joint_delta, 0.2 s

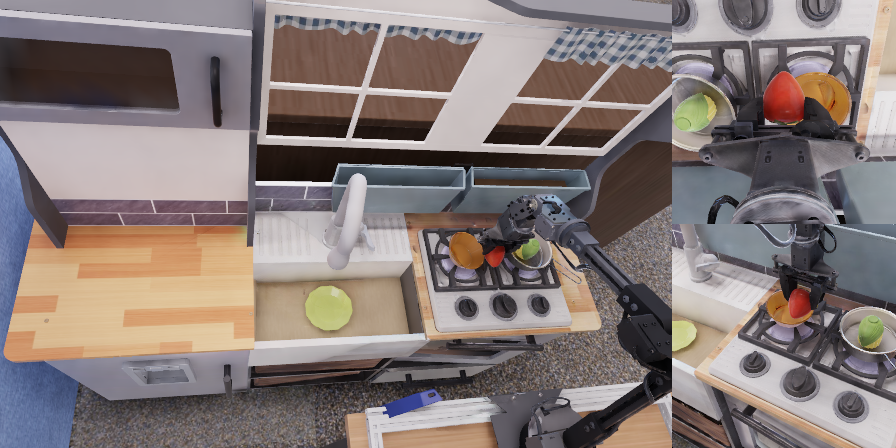R joints 5 13 11 0 63 5, 336 30 90, 2 0 -100, 2 100 0, 37. Camera -11 497 814, 47 -19 -86, -8 -98 18

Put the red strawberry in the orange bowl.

R547542448498514533463
